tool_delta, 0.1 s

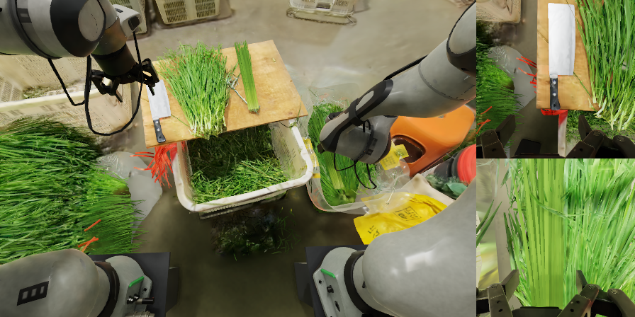R 402 837 409, -1 99 12, 98 -1 19, 78. L -271 513 413, 0 100 0, 95 0 30, 84. Camera 699, 2 92 40, 100 -2 0

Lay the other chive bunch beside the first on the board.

R504495510502501500499 L500500500500500500501
